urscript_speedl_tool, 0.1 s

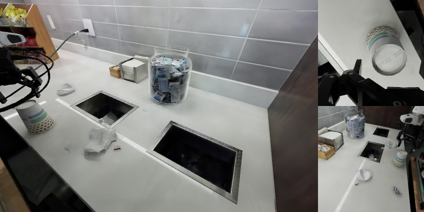R -469 266 373, 0 100 0, -91 0 -41, 88. Camera 399, 2 60 80, 100 -3 0

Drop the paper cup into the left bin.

speedl(in_tool([-0.013, 0.005, 0.053, 0.03, -0.01, 0.01]), a=5)
rq_move(25)
